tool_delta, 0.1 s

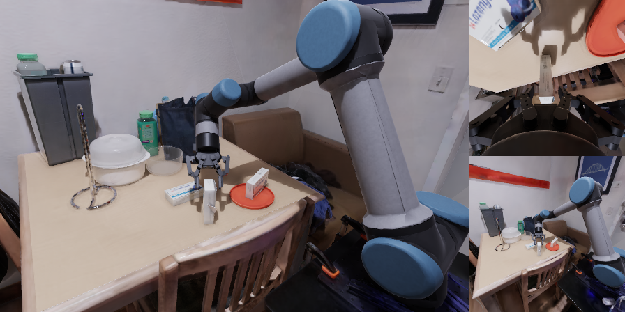R -52 418 701, 10 71 -70, 99 0 14, 56. Camera 526, 2 41 91, 100 -6 0

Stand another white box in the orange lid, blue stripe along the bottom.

R498499503500500500470
